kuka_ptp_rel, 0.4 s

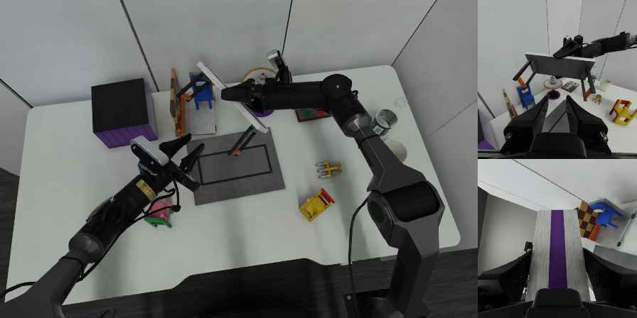R joints 10 126 -108 79 64 -30, 492 -22 259, 23 94 -26, 30 -32 -90, 84. L joints -16 94 -46 47 -44 -30, 399 78 237, 68 -72 -15, -73 -68 -2, 32. Camera 109 12 860, 36 -4 -93, -12 -99 0

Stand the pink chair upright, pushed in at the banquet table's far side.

R: PTP_REL {A1 1.34, A2 0.76, A3 -0.31, A4 -6.40, A5 0.73, A6 -10.90}
R: GRIP(67.9)
L: PTP_REL {A1 0.27, A2 -2.61, A3 -0.71, A4 -8.48, A5 15.89, A6 3.39}
